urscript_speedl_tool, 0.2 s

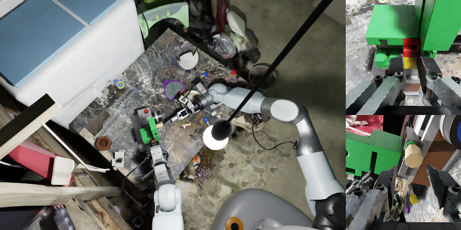R -27 1008 311, -86 8 -51, -8 95 29, 37. L -90 970 216, -25 51 82, 96 1 29, 16. Camera 1099, 0 94 33, 100 0 0

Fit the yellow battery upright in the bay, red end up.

speedl(in_tool([0.000, 0.000, 0.000, 0.00, 0.00, 0.00]), a=5) # right
rq_move(153) # right
speedl(in_tool([0.017, 0.001, 0.019, 0.00, -0.12, 0.01]), a=5) # left
rq_move(255) # left
